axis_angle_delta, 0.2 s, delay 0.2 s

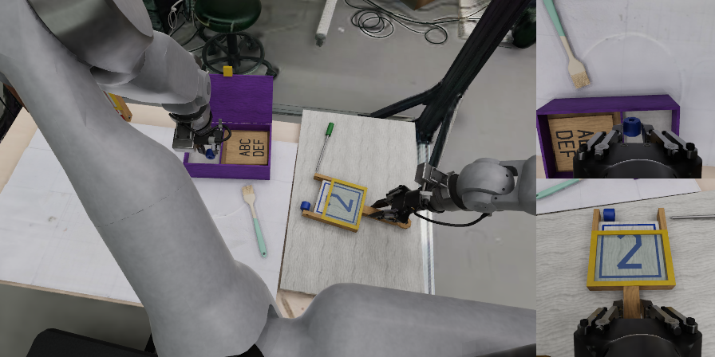R 393 -41 20, 8 51 -85, 99 -17 -1, 22. L 454 390 106, 14 1 -99, -8 100 0, 24. Camera 6 173 872, 46 7 -88, 15 -99 0

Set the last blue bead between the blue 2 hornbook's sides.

right position: 0.0 0.0 0.0; rotation: 0.05 -0.97 0.25 0.1; gripper: 0.0
left position: -1.1 -6.0 0.1; rotation: 0.10 -0.01 -0.99 3.4; gripper: 0.0
